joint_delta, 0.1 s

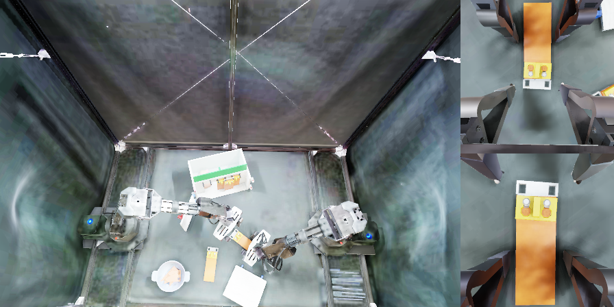R joints 18 14 32 -28 36 -105, -60 -94 14, 22 25 -94, 82 -56 4, 59. L joints 2 25 3 -11 50 -136, -12 -23 42, -13 -21 -97, -82 58 -1, 60. Camera -238 6 1242, 46 0 -89, 2 -100 2

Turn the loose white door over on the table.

R518467505512526511502 L500500500500500500501
